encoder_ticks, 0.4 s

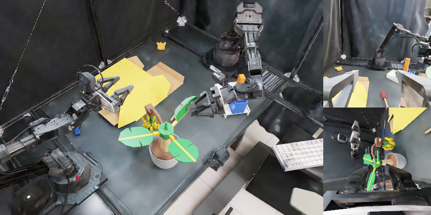R joints 43 30 -18 108 -78 -2, -204 63 242, 59 73 -34, -7 -38 -92, 48. L joints 3 -56 70 -1 -16 -3, 12 176 305, 4 -100 1, -99 -3 10, 63. Camera -510 512 918, 45 -44 -78, -71 -71 0
2532,2395,1843,3272,1165,2029,48,2087,1416,2849,2038,1867,2009,63

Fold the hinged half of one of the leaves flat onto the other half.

2531,2332,1938,3263,1172,2065,48,2087,1416,2849,2038,1867,2009,63
